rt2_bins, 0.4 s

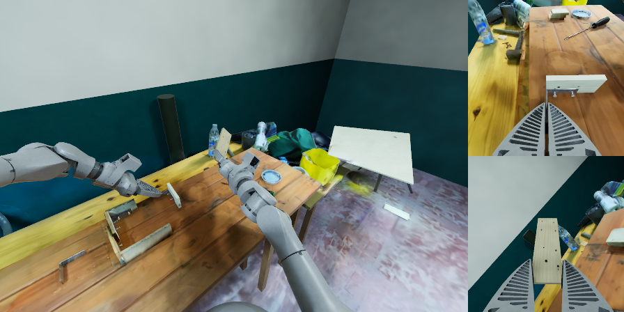R 565 72 152, 92 36 -15, 14 -66 -74, 56. L 468 336 30, 36 -53 -77, -82 -57 1, 2. Base. Camera -105 27 597, 83 -1 -55, -1 -100 1

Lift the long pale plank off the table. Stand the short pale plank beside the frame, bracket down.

0 128 128 128 128 128 128 223 130 127 125 128 126 128 255 128 128 128
